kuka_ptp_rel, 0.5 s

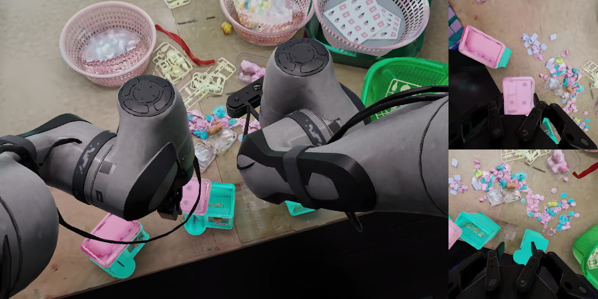R joints -6 -9 22 -156 5 147 -6, 390 -198 127, 2 -1 -100, 31 -95 2, 66. L joints 4 5 -42 -140 4 144 -106, 379 -4 125, 0 -3 -100, 90 -43 1, 72. Camera 67 -2 955, 41 -12 -90, -27 -96 0

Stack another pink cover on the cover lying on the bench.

R: PTP_REL {A1 4.07, A2 2.81, A3 2.69, A4 3.07, A5 -1.75, A6 -0.23, A7 -11.68}
R: GRIP(28.2)
L: PTP_REL {A1 1.90, A2 -7.17, A3 4.94, A4 -6.90, A5 -7.57, A6 0.88, A7 27.89}
L: GRIP(32.1)
